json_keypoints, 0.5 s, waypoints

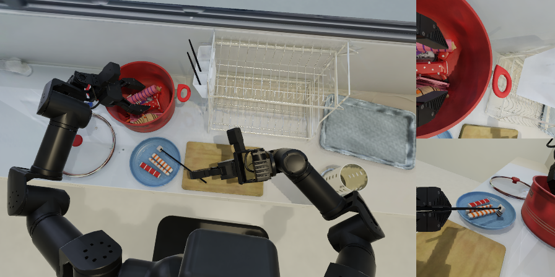R 291 103 87, -16 82 -55, 39 -46 -80, 5. L 543 319 121, 29 -59 -75, -91 -41 -3, 76. Camera 147 35 1019, 29 4 -96, 13 -99 0
{"right": {"points": [310.5, 5.3, 153.5, 286.5, 109.3, 97.2, 296.4, 97.6, 77.1]}, "left": {"points": [507.8, 390.0, 210.9, 499.0, 299.0, 119.4, 586.7, 338.4, 122.4]}}

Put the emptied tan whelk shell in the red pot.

{"right": {"points": [310.6, 5.3, 153.5, 287.6, 108.1, 95.1, 295.4, 98.8, 79.2]}, "left": {"points": [506.1, 392.2, 227.7, 497.1, 301.4, 136.1, 584.9, 340.6, 139.1]}}
